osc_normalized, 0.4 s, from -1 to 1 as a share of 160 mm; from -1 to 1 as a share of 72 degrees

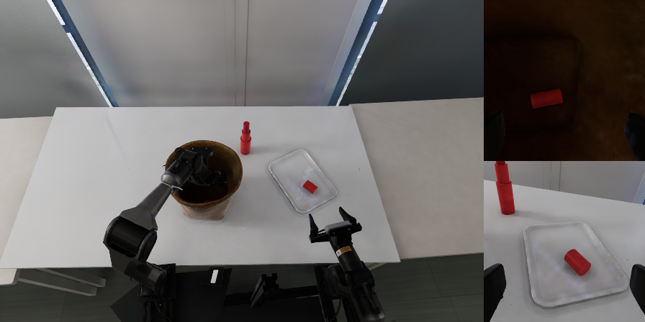R 179 -264 167, 94 18 -29, 21 -97 8, 100. L 303 130 165, 18 -17 -97, -11 -98 15, 95. Camera -141 32 1073, 50 -2 -86, -1 -100 1

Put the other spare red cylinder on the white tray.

[0.000, 0.000, 0.000, 0.000, 0.000, 0.000, -1.00, -0.071, 0.079, -0.420, 0.066, 0.081, 0.023, -0.91]
